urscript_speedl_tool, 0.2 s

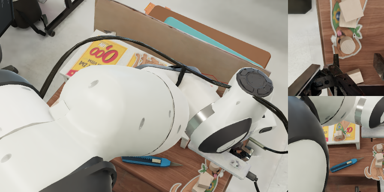R 196 869 340, -1 100 -1, -83 0 56, 54. Camera 962, 0 86 51, 100 0 0

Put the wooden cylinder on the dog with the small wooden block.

speedl(in_tool([0.002, -0.007, 0.025, 0.01, 0.02, -0.01]), a=5)
rq_move(96)
